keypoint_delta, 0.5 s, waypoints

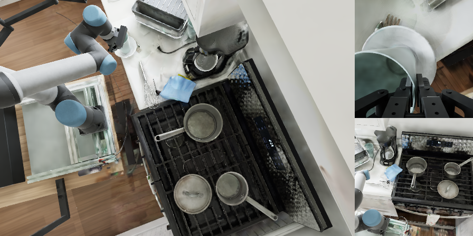R -311 970 534, 3 99 12, -27 12 -96, 4. Camera 1092, 0 99 15, 100 0 0

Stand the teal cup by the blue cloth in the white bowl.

R500505500504498513496502487
